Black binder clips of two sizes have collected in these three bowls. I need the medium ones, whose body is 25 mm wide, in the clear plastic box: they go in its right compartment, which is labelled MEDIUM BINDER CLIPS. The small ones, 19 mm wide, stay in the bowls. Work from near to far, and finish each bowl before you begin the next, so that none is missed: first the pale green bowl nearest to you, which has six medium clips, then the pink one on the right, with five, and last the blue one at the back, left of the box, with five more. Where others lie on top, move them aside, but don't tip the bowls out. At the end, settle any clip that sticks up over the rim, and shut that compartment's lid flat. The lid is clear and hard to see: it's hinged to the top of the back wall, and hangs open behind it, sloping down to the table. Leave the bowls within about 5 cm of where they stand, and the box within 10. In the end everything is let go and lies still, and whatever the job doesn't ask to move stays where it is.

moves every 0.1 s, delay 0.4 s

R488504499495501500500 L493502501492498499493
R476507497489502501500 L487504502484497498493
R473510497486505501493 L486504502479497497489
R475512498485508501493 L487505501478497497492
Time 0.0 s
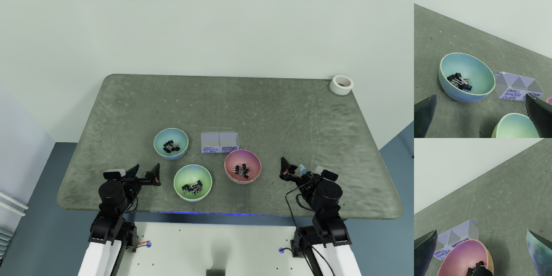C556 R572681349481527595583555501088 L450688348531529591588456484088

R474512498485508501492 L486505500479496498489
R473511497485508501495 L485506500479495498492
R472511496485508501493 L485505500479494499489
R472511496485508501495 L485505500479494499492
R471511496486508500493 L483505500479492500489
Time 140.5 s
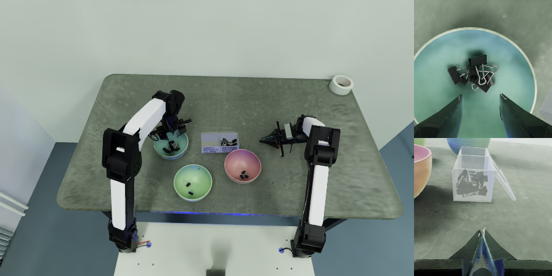C556 R560726399403525503502493600000 L464710391496600509592501539036

hold
hold
hold
hold
hold
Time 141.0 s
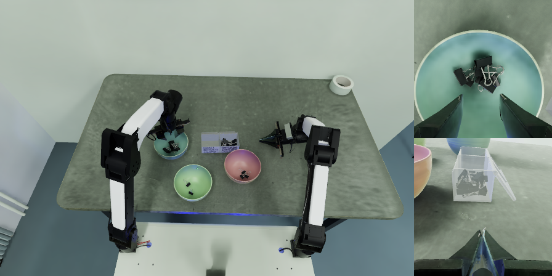C556 R560726399403525503502493600000 L462710391495600508593502537036

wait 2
L499512506503499501500
L497523511507498503500
L497531514508498503505
L497532516508498503505
L498531514505498501500
L498530511503499500500
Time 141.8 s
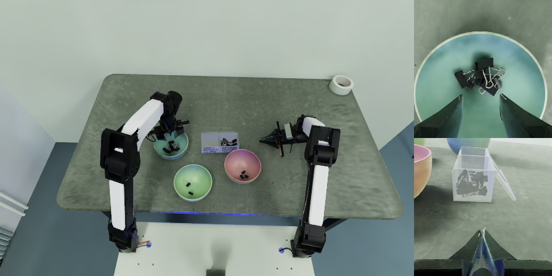C556 R560726399403525503502493600000 L461714392493599511593502537036

L499522507
L499515506
L500507503
L500503501
L500501501500500500460
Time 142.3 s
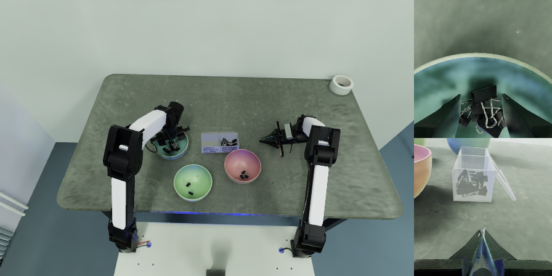C556 R560726399403525503502493600000 L460728396491598518592502539040

L500501501500500500460
L500501500500500500475
L500501500500500500476
L500502500500500500476
hold
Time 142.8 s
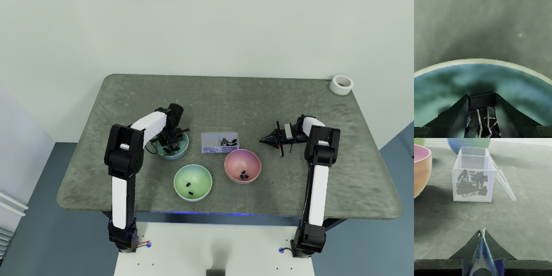C556 R560726399403525503502493600000 L460729397491598519592501539025

L501492498
L502484496
L503471491498499499490
L505463489496499498490
L508458483494499497490
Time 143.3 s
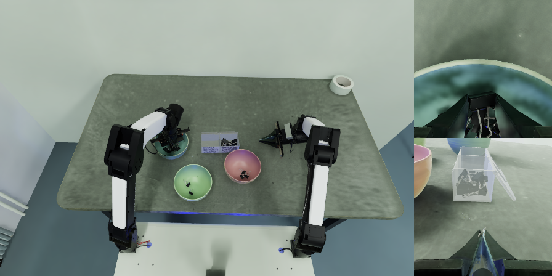C556 R560726399403525503502493600000 L460729397491598519592501539025

L509457478492500496490
L506473483494500497490
L503490490497499498490
L502499496
L502499498
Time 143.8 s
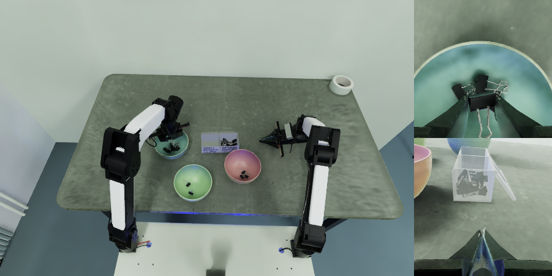C556 R560726399403525503502493600000 L462712392493599513592502539025

L502499498
L502499498
L502499499
hold
hold
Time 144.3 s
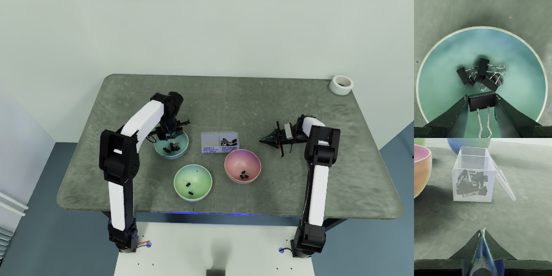C556 R560726399403525503502493600000 L463710390494599511592502539025

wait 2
L514498502501493498490
L527497504502485495490
L536498505502480493490
L535499505501478493490
L535499505501478493490
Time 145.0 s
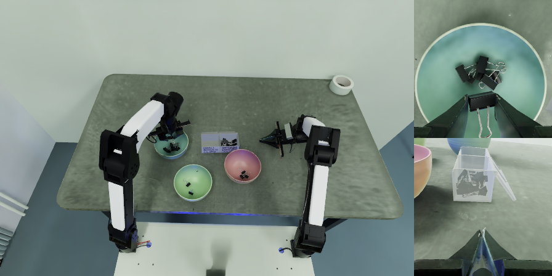C556 R560726399403525503502493600000 L464709390494599511591501542025

L536499505501478493490
L535499505501478493490
L534500505500478493490
L533501504500477493490
L532501504500477493490
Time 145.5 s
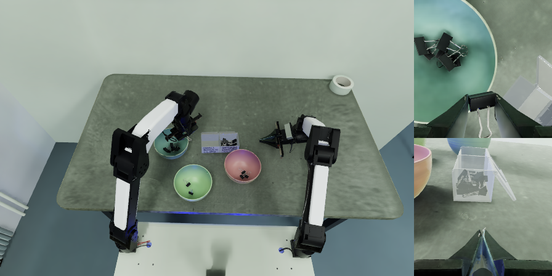C556 R560726399403525503502493600000 L482708392502599514573490567025

L531501504499478492490
L530502505499478492490
L530503504499478492490
L531504504498478492490
L533504505498478492490
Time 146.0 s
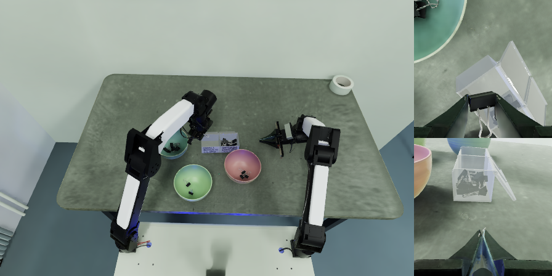C556 R560726399403525503502493600000 L499707394509598516545481588025

L532504504498478492490
L527510502497480493490
L522514502497482494490
L511524502498489496490
L503531502499495498490
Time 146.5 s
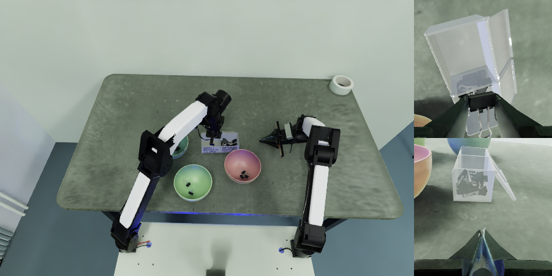C556 R560726399403525503502493600000 L515708397516597520510479597025

L500528502
L500520503
L500510502501500500514
L500504501501500500506
L499502501
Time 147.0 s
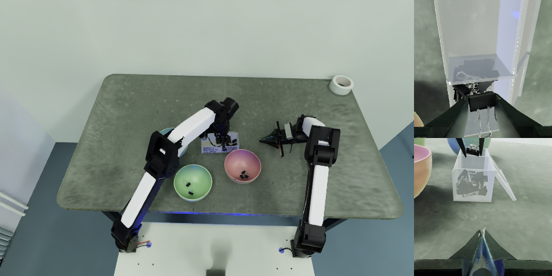C556 R560726399403525503502493600000 L520719396518597519494482598025

L498502501
L498502501
L498502500
L498502500
L497486500499499502500
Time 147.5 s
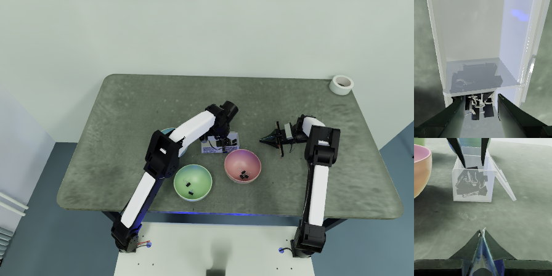C556 R560726399403525503502493600000 L521721396519596520494481598031

L497469500498499502500
L486466498496497503500
L474474494494497504500
L464489493492497505500
L462496494493497505500
L463500494494498504500
L464502494495499503500
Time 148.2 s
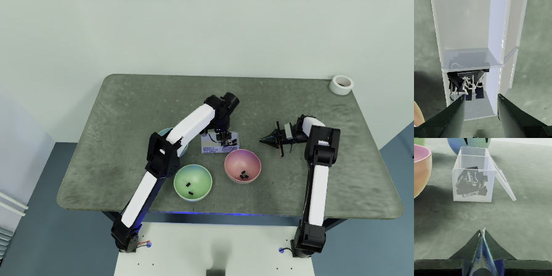C556 R560726399403525503502493600000 L517709397516597518492483598031

L465501494496499502500
L466500496496499502500
L466500497496499502500
L465501495496499502500
L464501494496499502500
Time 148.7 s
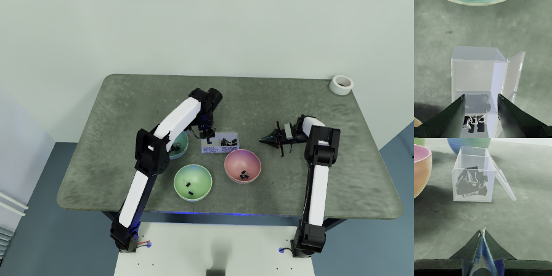C556 R560726399403525503502493600000 L498709395508599509487492599031

L465500495496499502500
L480500497
L482501496497501501500
L481501495497501501500
L478500496497500502500
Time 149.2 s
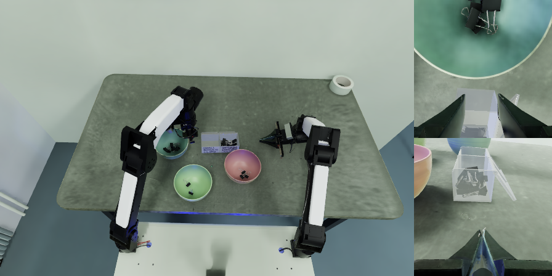C556 R560726399403525503502493600000 L480709394504600504483496599031

L486499497
L489500496
L489500496498500501500
L488500498
L489500498
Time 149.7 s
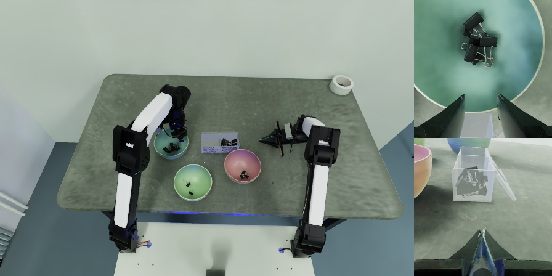C556 R560726399403525503502493600000 L471709394502600501482499598031

L492500498499500501500
L493499498
L491499498
L491500498499500502500
L494500499
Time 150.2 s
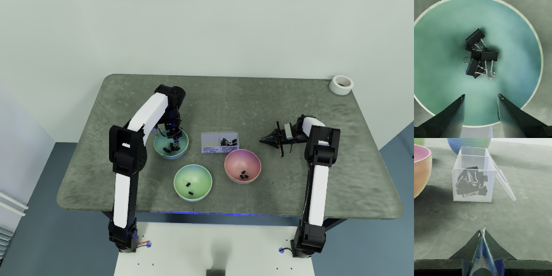C556 R560726399403525503502493600000 L467710393501600500481501598031

L497500499
hold
hold
hold
L494511501499501500504
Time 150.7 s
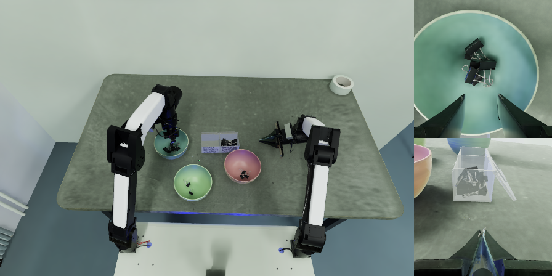C556 R560726399403525503502493600000 L464710393500600499480501598031

L489522504
L488532506
L491535506
L496533504
L499531503
L501523503
L502516502
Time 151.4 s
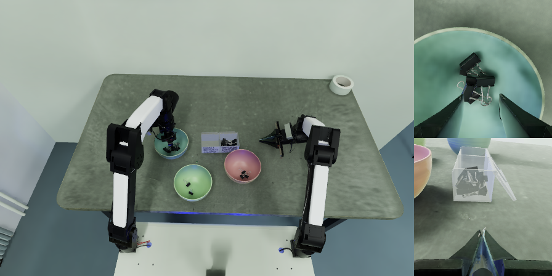C556 R560726399403525503502493600000 L460720394499600497481503598034

L501507501
L501503500
L501503500500500500466
L501503500500500500466
L500503500500500500476
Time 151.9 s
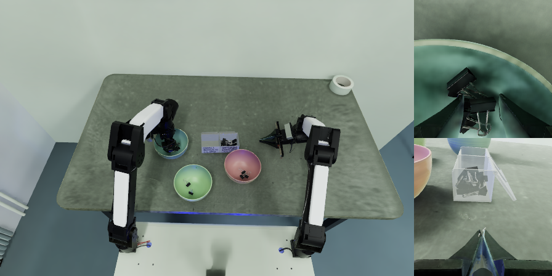C556 R560726399403525503502493600000 L459729394499600498481502598034

L500503500500500500476
L500502499500500500476
L501493499
L502484499
L507469498
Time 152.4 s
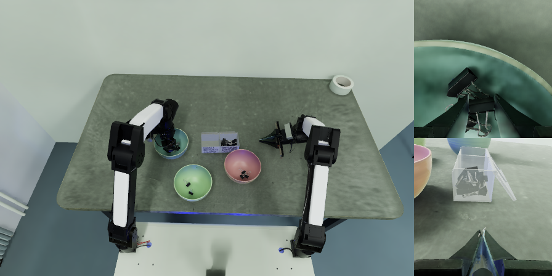C556 R560726399403525503502493600000 L460729395499600498481501598025

L513459498
L519453495
L521452493
L513469493
L503487495
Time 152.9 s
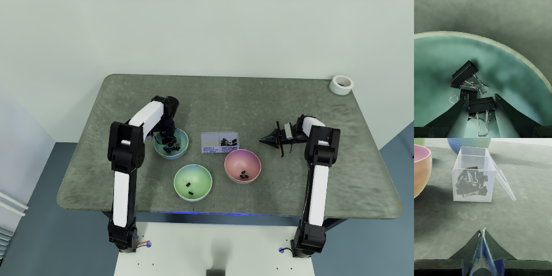C556 R560726399403525503502493600000 L462721395499600499482501598025

L498497497
L498496500
L499495500
L499495500
L500496500
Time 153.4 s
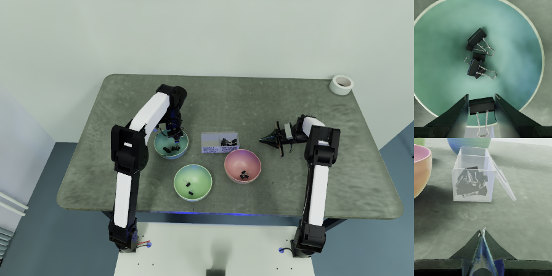C556 R560726399403525503502493600000 L468710393499600498482502598025

L500497500
hold
hold
hold
hold
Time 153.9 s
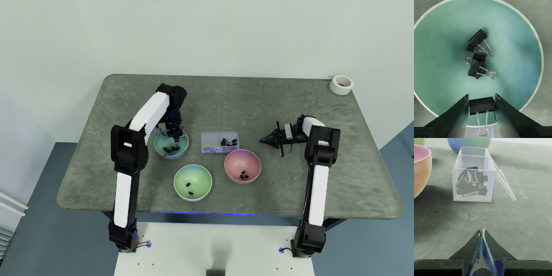C556 R560726399403525503502493600000 L468709393499600498482502598025

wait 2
L514500502502506499490
L529499503504513499490
L539499505506517499490
L540501505506518499490
L538501506506517499490
L537501506506517500490
L537502506506518500490
L538502506506519501490
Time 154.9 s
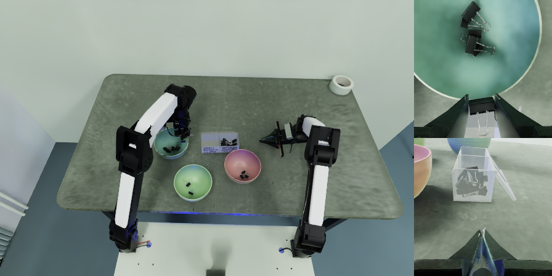C556 R560726399403525503502493600000 L480708394501600505499495600025

L538502506507519501490
L538503505507519502490
L538503506508519502490
L538504506508520502490
L538503507509520502490
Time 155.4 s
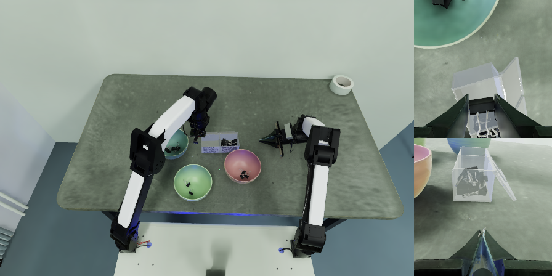C556 R560726399403525503502493600000 L498707396504599513526486595025

L538504507510519502490
L535508506510518502490
L533513506509518503490
L520523506505512503490
L508532504500505503490
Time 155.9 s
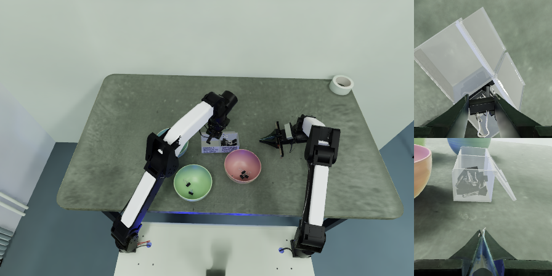C556 R560726399403525503502493600000 L517708397507597525553475581025

L502530503
L500526503
L501514503501501500514
L502505504501501499506
L501501503
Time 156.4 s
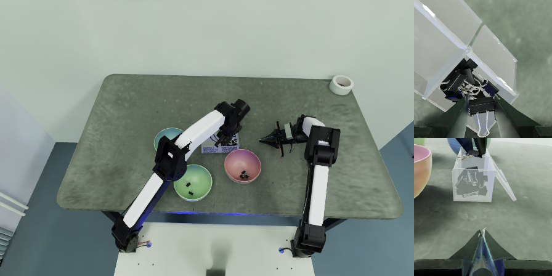C556 R560726399403525503502493600000 L525718397508596528566474571025

L501501502
L502501502
L502502501
L501502501
L500487500501504500500
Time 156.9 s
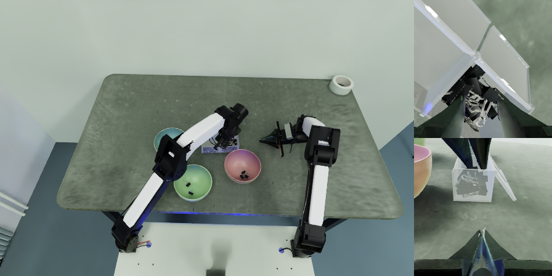C556 R560726399403525503502493600000 L524721398508596528566474571031

L500472499501508501500
L491465498500514502500
L481470496498518504500
L470486494494518507500
L466492493493517508500
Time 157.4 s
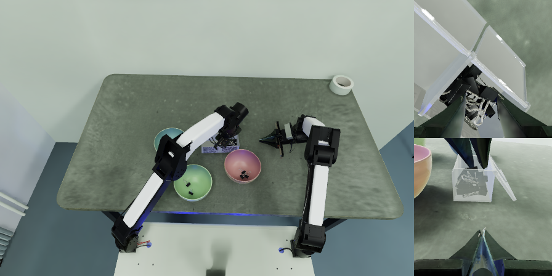C556 R560726399403525503502493600000 L525716398509595529569473567031

L465498492493517507500
L465501491493516506500
L467500493495516504500
L467500493496516503500
L467499494497516501500
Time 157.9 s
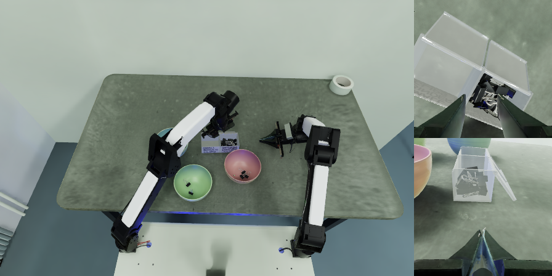C556 R560726399403525503502493600000 L512709397507598520586484548031

L468499495497516501500
L468499496497516501500
L468500495496516501500
L468500494496517501500
L467500494496517501500
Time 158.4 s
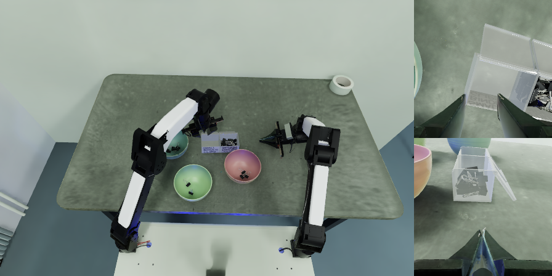C556 R560726399403525503502493600000 L494709394505599511596492528031

L480499495498511500500
L483499495498509499500
L484499495498510499500
L482499496498510499500
L488499497498506500500
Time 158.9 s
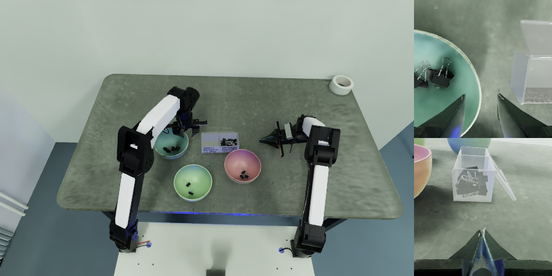C556 R560726399403525503502493600000 L478709393504600504600496507031

L492499497498505500495
L492499497498505499495
L491499497499505499500
L492499497499504499500
L494498498499504499500
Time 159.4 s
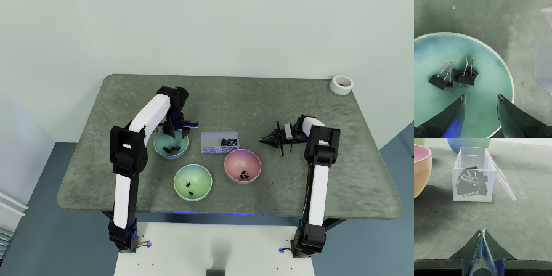C556 R560726399403525503502493600000 L471709391504600501600497495029

L495499498499504499500
L495499497498504499500
L495499497499503499500
L498498497
L501498498
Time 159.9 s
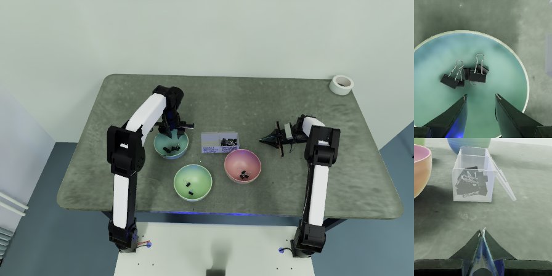C556 R560726399403525503502493600000 L467710391503600499599497489027

L502498499
L502499499
L502499499
L502499500
hold
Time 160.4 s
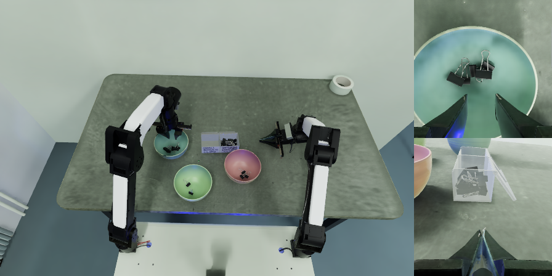C556 R560726399403525503502493600000 L465710390503600498599497486027

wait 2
L501508499500507501507
L502516497501513502507
L501522497501517504511
L502521498502519504508
L501523500502514503507
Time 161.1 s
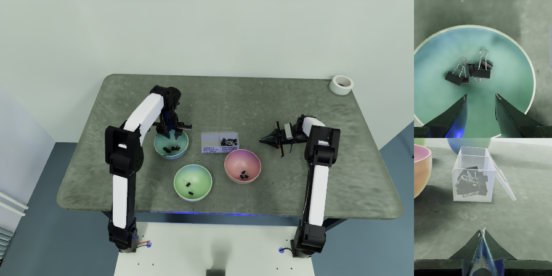C556 R560726399403525503502493600000 L465710390504600498599496484029

L500526500501509503500
L499527501501504502500
L499528501
L499521501
L499516501
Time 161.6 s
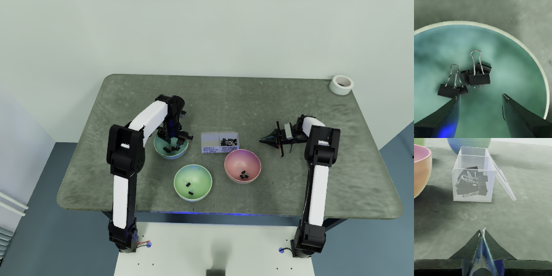C556 R560726399403525503502493600000 L466721388500600498593499462042

L499508501
L499503501
L499502500500500501460
L499503500499500501460
L501503499499501499473
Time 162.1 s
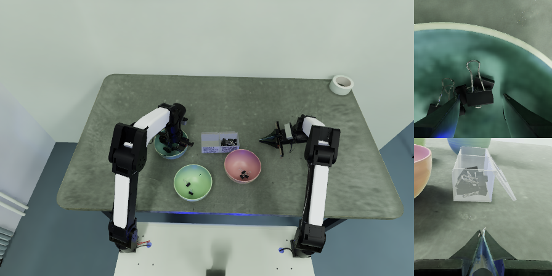C556 R560726399403525503502493600000 L466729388500600499592500461042

L501503498499501499476
L501503498499500499476
L501503498499500500476
L501493498
L500484498
